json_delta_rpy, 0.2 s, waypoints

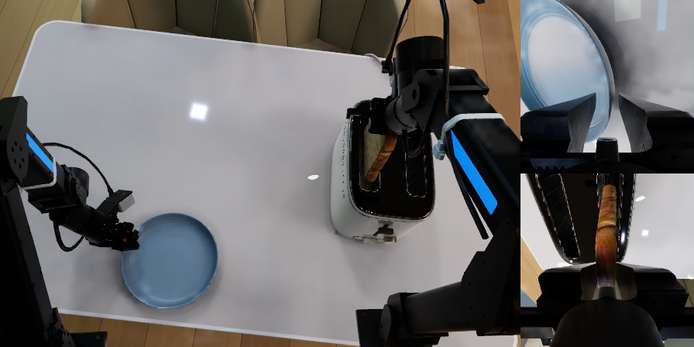R 348 -298 301, 36 -13 -93, 20 98 -6, 19. L 228 220 27, -18 -45 -87, 31 81 -49, 27. Camera -4 0 940, 39 -8 -92, -8 -99 5

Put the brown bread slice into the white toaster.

{"right": {"position": {"x": 2.8, "y": -1.1, "z": -38.1}, "rotation": {"roll": 0.7, "pitch": 0.5, "yaw": 0.4}, "grip": 0.00}, "left": {"position": {"x": 1.4, "y": 7.7, "z": 3.8}, "rotation": {"roll": 1.4, "pitch": -0.4, "yaw": -0.4}, "grip": 0.33}}
